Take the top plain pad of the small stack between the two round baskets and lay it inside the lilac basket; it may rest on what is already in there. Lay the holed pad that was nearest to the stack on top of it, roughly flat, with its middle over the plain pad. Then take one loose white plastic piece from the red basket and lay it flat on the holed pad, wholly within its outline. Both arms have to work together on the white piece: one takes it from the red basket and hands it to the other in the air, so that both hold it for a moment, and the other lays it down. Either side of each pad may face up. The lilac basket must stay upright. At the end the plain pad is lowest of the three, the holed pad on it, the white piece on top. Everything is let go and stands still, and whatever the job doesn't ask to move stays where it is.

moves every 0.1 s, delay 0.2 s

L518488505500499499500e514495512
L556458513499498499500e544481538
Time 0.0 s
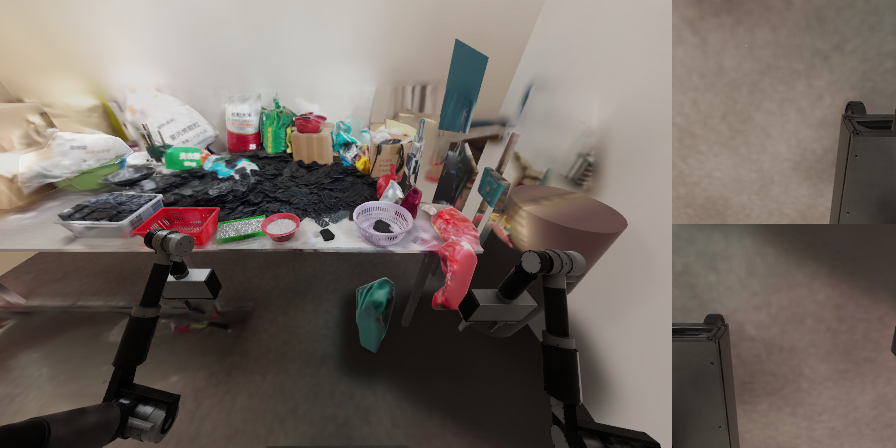C537 R603663328499600503600501500082e614651265 L391662345499600501600501500082e388644280 E500537

L583432517500498499500e566465554
L569437512e556466543
L530469506e525482519
L505493502
L498500500
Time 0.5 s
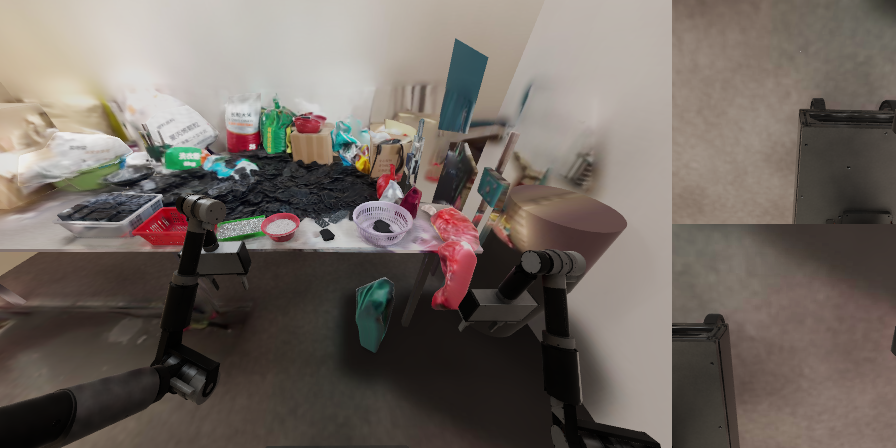C537 R603663328499600503600501500082e613650266 L420639350501600501600499502082e408634295 E500537

L498500500
L498499500
L498500500
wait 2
R496497504e497498506
R485490516500499502500e489493521
R470477531499498504500e479485540
R457463542499497505500e469474557
R447449548500495504500e462463565
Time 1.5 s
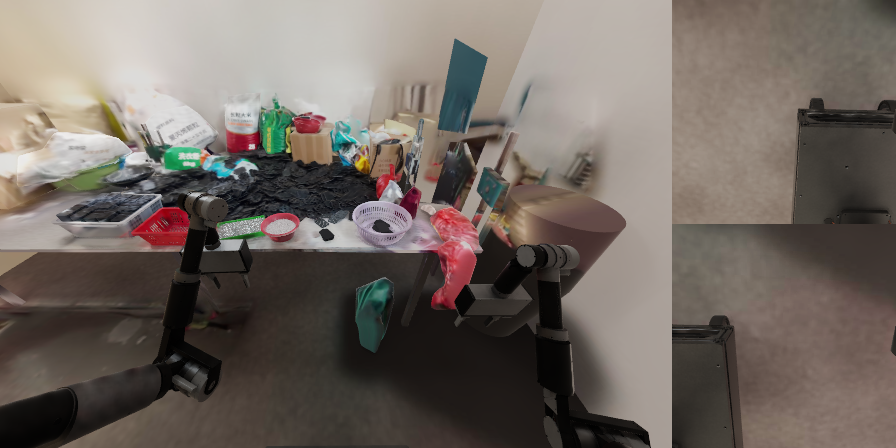C537 R598660333497600502600503501082e610647272 L419639350501600501600499503082e409633296 E500537

R441437547500493503500e458451568
R439428542500492501500e457441565
R442424533500492498500e457436557
R447425524501493496500e460435547
R456433515501494495500e466441534
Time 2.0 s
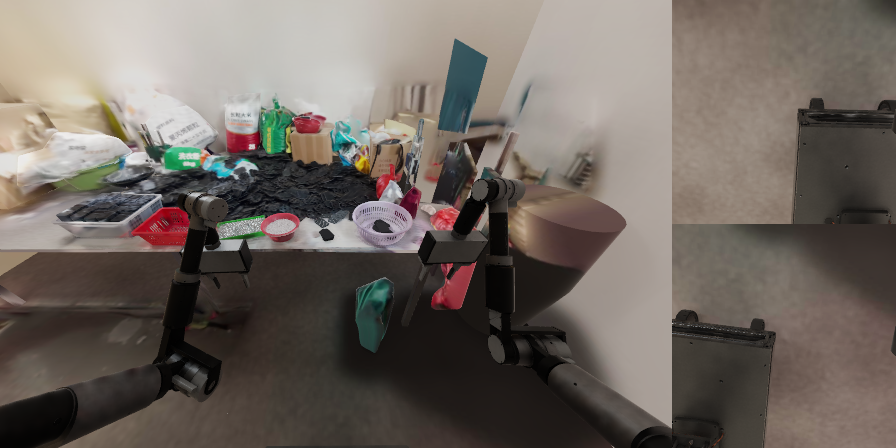C537 R568627356494600499599506513082e590623304 L419639350501600501600499503082e408633296 E500537

R467447508501496495500e474452523
R480468503501498497500e484471512
R493487501e494489504
R499497500
hold
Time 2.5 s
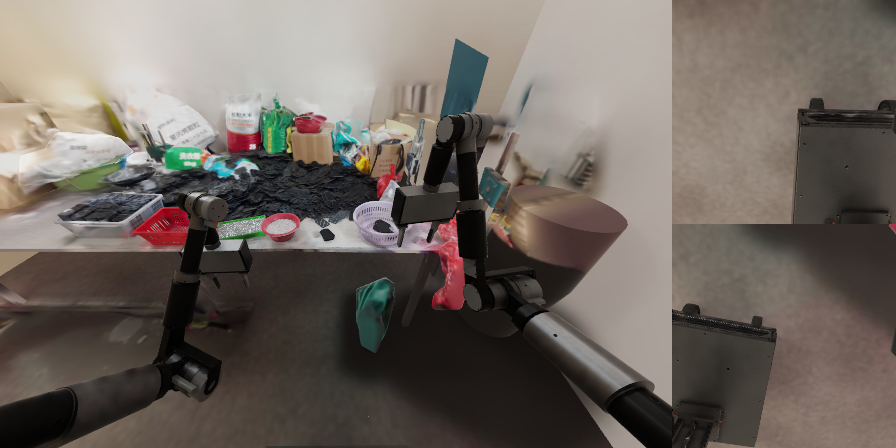C537 R553604360500600500598500519082e577602317 L419639350501600501600499503082e408633296 E500537

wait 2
B505502499
B509503499
B514505499
B517506499
B518507500
B518507500
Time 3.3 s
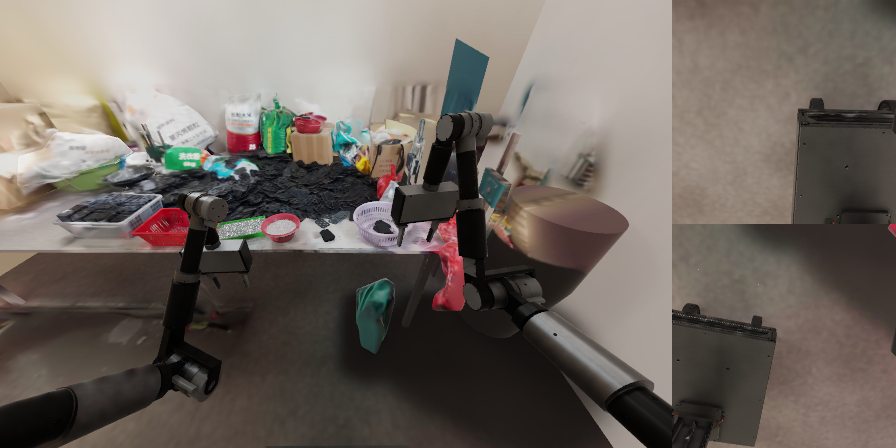C537 R553604361500600500598500519082e576602318 L419639351501600501600499503082e408633297 E500537

B518507500
B518507500
B518507500
B518507500
B518507500
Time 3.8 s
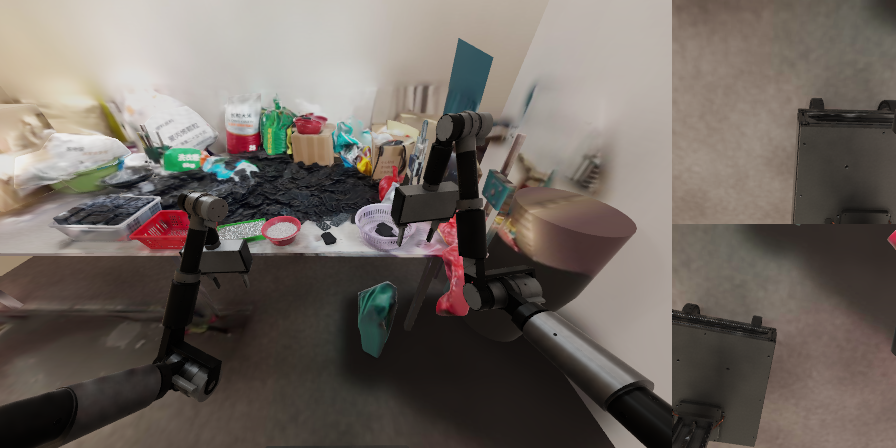C538 R552602362500600500598500520082e576600318 L418637350501600501600499504082e408632295 E500537

B518507500
B518507500
B518507500
B519507500
B519508500
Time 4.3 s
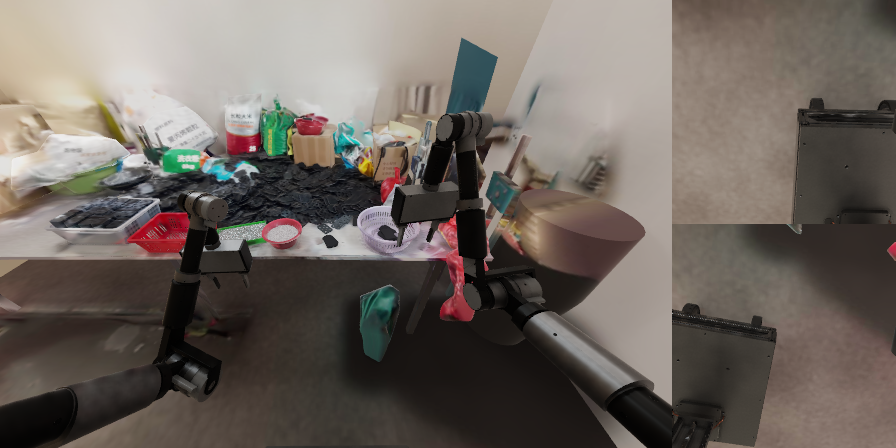C537 R556601362500600500598500518082e580598319 L423636353501600501600499503082e412630298 E500537

B518508500
B518508500
B518507500
B518507500
B518507500
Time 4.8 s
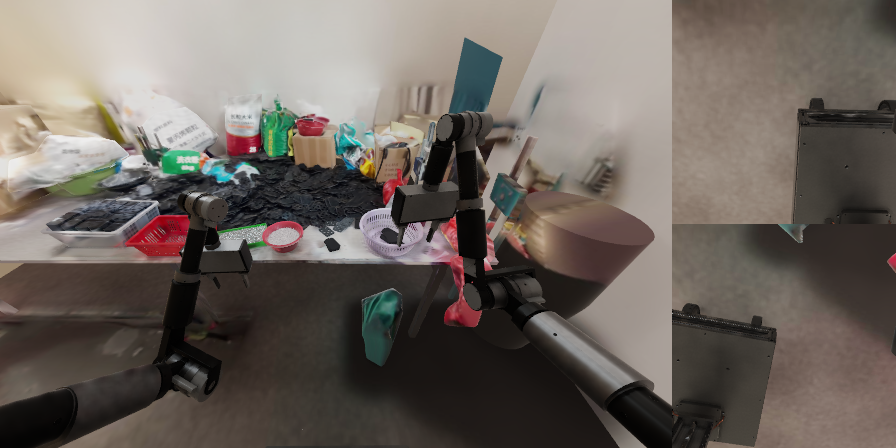C538 R555605363500600500598500519082e579603319 L421640352501600501600499503082e410634298 E500537

B518507500
B518507500
B518507500
B518507500
B518507500
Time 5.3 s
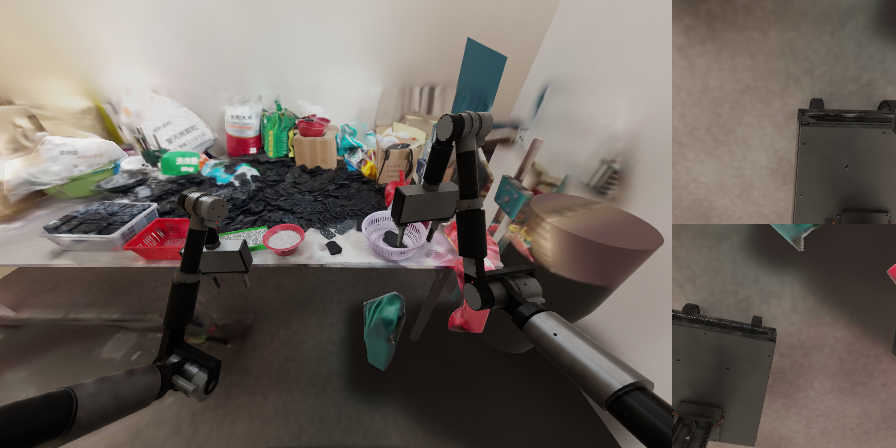C537 R553602364500600500598500520082e577600320 L419637352501600501600499504082e409631298 E500537

B518507500
B518507500
B518507500
B519507500
B519507500
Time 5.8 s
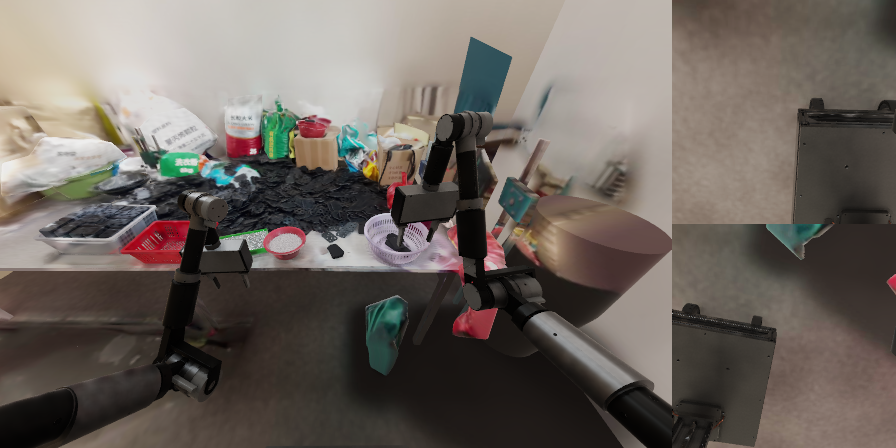C537 R553602363500600500598500519082e577600320 L419637353501600501600499503082e409631299 E500537

B519507500
B518507500
B518507500
B518507500
B518507500
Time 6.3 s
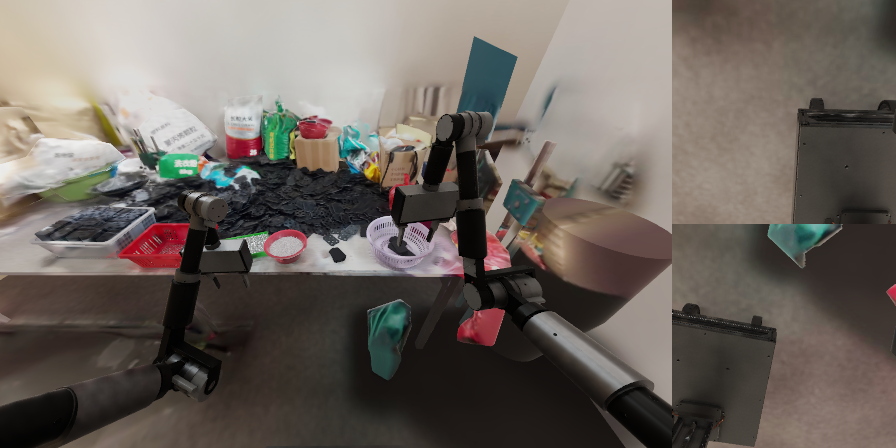C538 R555603359500600500598500519082e579601316 L421638348501600501600499503082e411632294 E500537

B518507500
B518507500
B518507500
B518507500
B518507500
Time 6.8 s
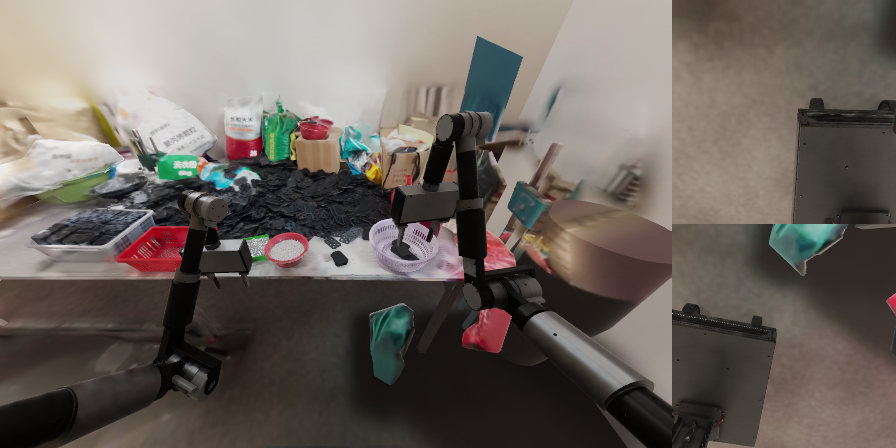C538 R554604362500600500598500519082e578601319 L420639351501600501600499503082e410633297 E500537

B518507500
B518508500
B518508500
B518508500
B518507500
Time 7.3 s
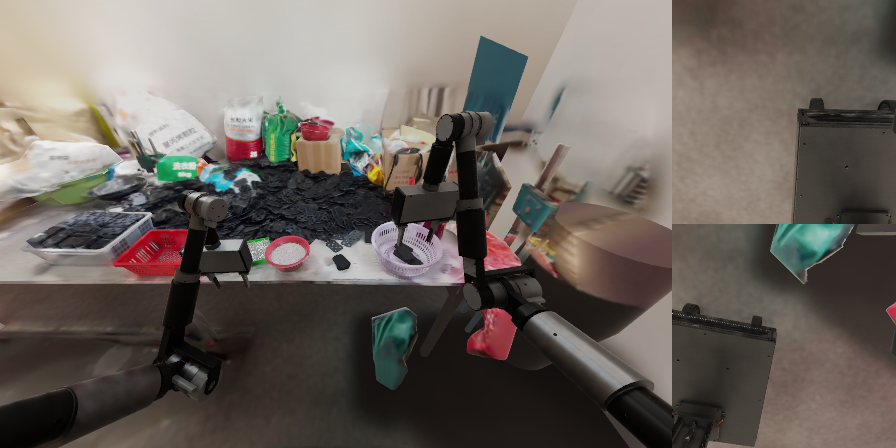C537 R549601361500600500598500519082e574599317 L416636350501600501600499503082e405631295 E500537

B518507500
B518507500
B518507500
B519507500
B519507500
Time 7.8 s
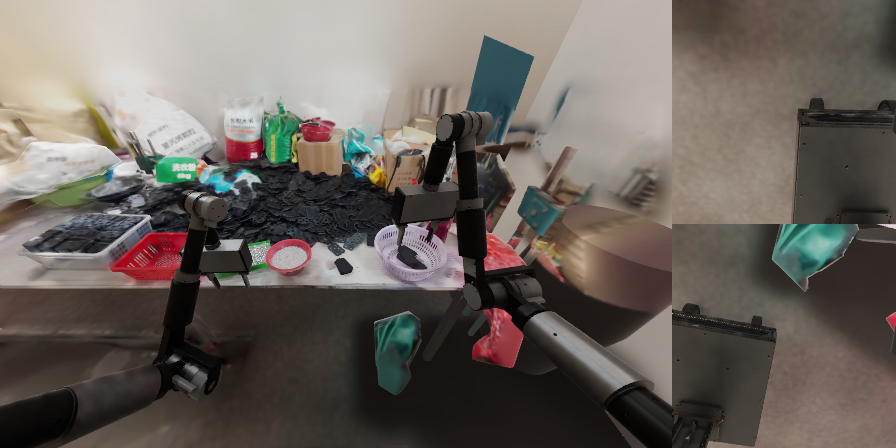C538 R554603362500600500598500519082e578600319 L420637352501600501600499503082e410632298 E500537

B519507500
B518507500
B518507500
B518507500
B518507500
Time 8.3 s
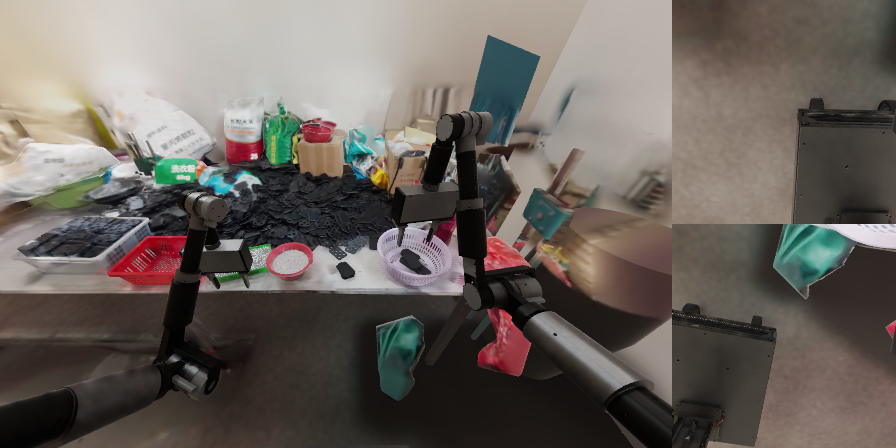C537 R555604360500600500598500520082e579601317 L421638349501600501600499504082e411633295 E500537

B518507500
B518507500
B518507500
B518507500
B518507500
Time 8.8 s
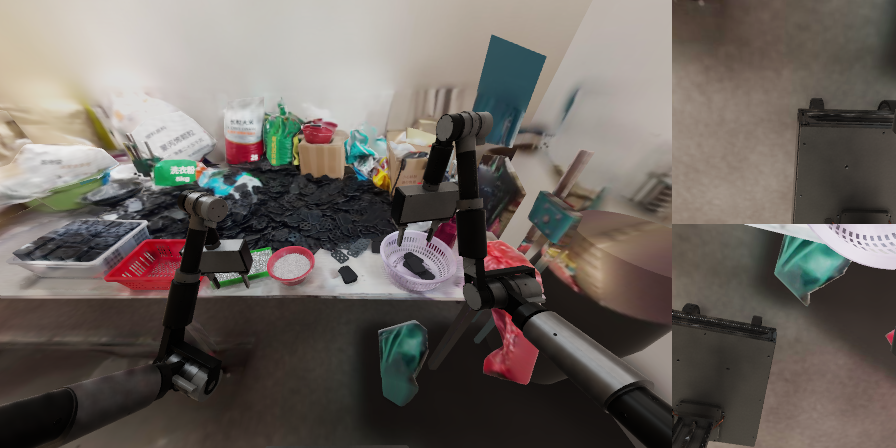C537 R554602361500600500598500519082e578600317 L420637351501600501600499503082e410632296 E500537

B518507500
B518507500
B518507500
B518507500
B518507500
